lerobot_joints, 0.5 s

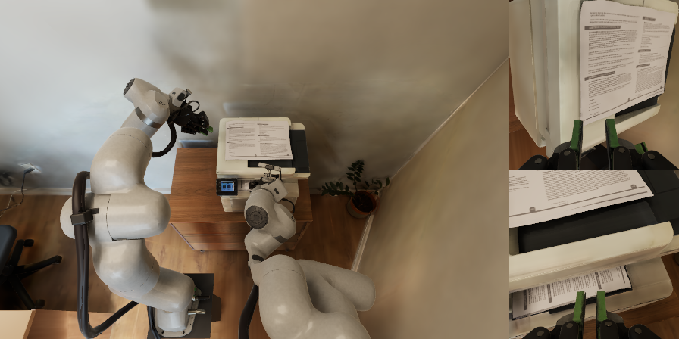R joints -14 -43 58 -171 3 173 55, 397 -94 348, 68 -14 -72, -21 -98 -1, 14. L joints -15 6 19 -111 -45 112 18, 591 153 438, 6 -63 -78, 9 -77 63, 26. Camera -85 -31 1348, 48 -1 -88, 0 -100 1
{"right_j1.pos": -14.3, "right_j2.pos": -43.3, "right_j3.pos": 57.9, "right_j4.pos": -170.9, "right_j5.pos": 3.4, "right_j6.pos": 172.8, "right_j7.pos": 55.3, "right_grip.pos": 16, "left_j1.pos": -15.0, "left_j2.pos": 6.2, "left_j3.pos": 18.5, "left_j4.pos": -111.3, "left_j5.pos": -44.6, "left_j6.pos": 111.7, "left_j7.pos": 18.4, "left_grip.pos": 28}

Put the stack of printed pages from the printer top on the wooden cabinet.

{"right_j1.pos": -29.7, "right_j2.pos": -59.5, "right_j3.pos": 94.5, "right_j4.pos": -172.4, "right_j5.pos": 7.1, "right_j6.pos": 185.7, "right_j7.pos": 81.4, "right_grip.pos": 6, "left_j1.pos": -14.9, "left_j2.pos": 7.9, "left_j3.pos": 19.1, "left_j4.pos": -108.5, "left_j5.pos": -45.9, "left_j6.pos": 109.5, "left_j7.pos": 19.5, "left_grip.pos": 28}
